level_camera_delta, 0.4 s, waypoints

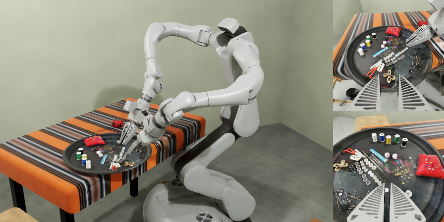R -223 786 1692, -46 80 -39, -66 0 75, 13. L -145 725 1470, -49 74 46, 69 0 73, 47. Camera 826, 0 34 94, 100 0 0

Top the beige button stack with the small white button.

R502521495500501500500 L500500500500500500502
